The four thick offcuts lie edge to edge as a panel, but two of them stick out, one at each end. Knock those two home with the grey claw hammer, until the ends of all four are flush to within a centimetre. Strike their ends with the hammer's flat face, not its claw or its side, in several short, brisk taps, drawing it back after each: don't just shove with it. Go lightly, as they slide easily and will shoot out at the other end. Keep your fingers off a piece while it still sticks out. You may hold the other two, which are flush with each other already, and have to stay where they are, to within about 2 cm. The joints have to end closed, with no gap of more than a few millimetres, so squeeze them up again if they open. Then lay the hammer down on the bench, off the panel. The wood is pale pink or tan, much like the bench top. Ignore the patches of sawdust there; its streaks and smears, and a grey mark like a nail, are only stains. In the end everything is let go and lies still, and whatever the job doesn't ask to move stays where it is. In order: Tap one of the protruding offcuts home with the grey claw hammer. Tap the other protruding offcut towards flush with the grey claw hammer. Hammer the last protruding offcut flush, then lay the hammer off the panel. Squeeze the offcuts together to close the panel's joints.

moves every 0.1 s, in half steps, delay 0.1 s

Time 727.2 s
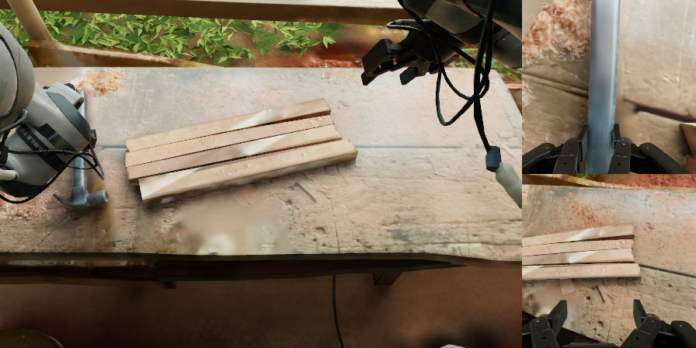C558 R552630377470591528594524523078e559540243 L378705394491595531597501525032e418559308

L513502505
L533500512500506496490
L525500509
L510500505
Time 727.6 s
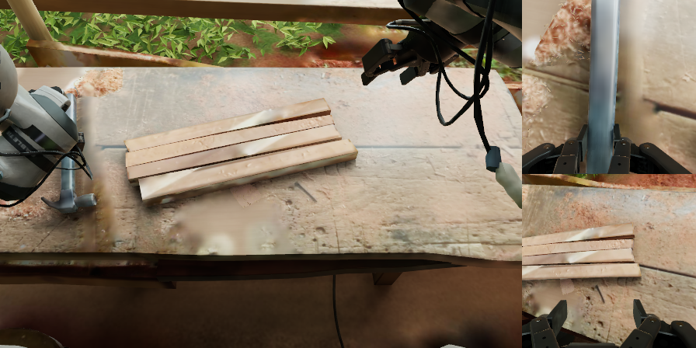C558 R552630377470591528594524523078e559540243 L380705394492595531597500523032e415559308

hold
hold
hold
hold
hold
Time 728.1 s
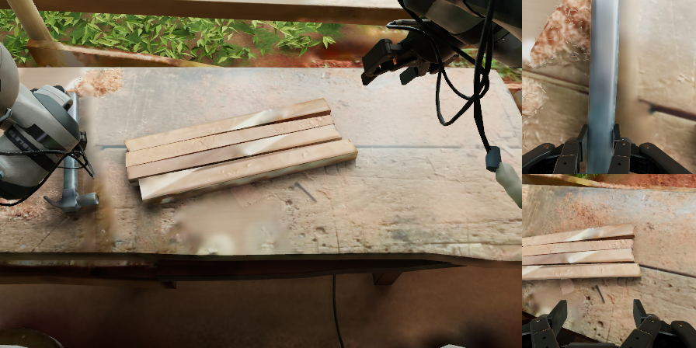C558 R552630377470591528594524523078e559540243 L379705395492595531597500524032e415559308

hold
hold
L504502500
hold
hold
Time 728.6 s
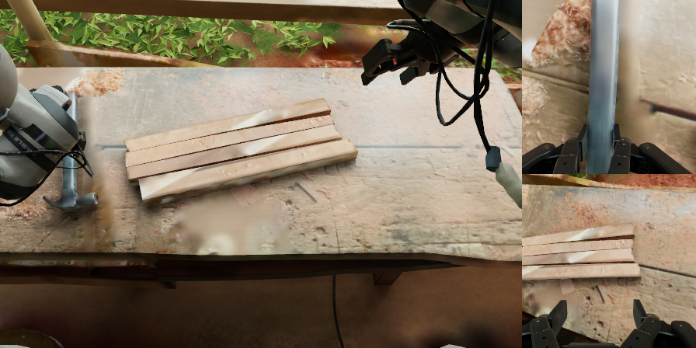C558 R552630377470591528594524523078e559540243 L379705395493595531597500523032e415559308

hold
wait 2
R500502496500496500500 L500464500500504502490
R503504494500494498500 L500428500500508502490
R505510488500484496500 L534394488500524502490
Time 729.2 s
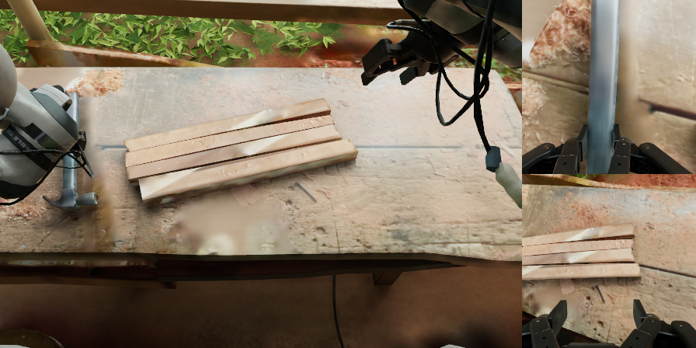C558 R552630377470591528594524523078e559540243 L379701396493595531598501518032e416556304

R508516485503476494500 L571370471500536500490
R511524477503466492500 L627402445498548498490
R511528471503462490500 L663440423496556498490
R511530469503458490500 L683478411494562499490
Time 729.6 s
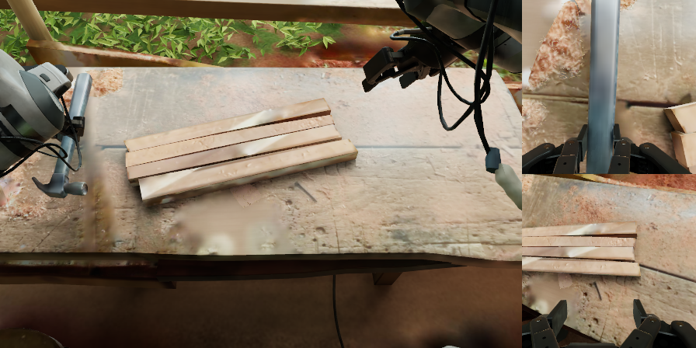C558 R553633375469591526591521534078e559540243 L391688394499595532600501498032e418550295

R512530465503456488500 L685500409494568501490
R514530465503454488500 L680506413496570504490
R514530463501454488500 L674504420496570504490
R516530463501452488500 L671500424498568502490
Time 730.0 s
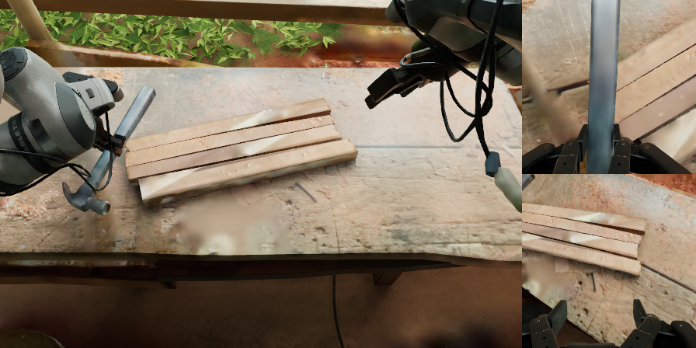C558 R555638371469592522582515555078e560540243 L423689381510596526591502458032e421545285

R514530461501452488500 L669498428498568502490
R514530461501452488500 L671498428498568502490
R514530461501454488500 L671498428498568502490
R514528461501454488500 L671500428498568502490
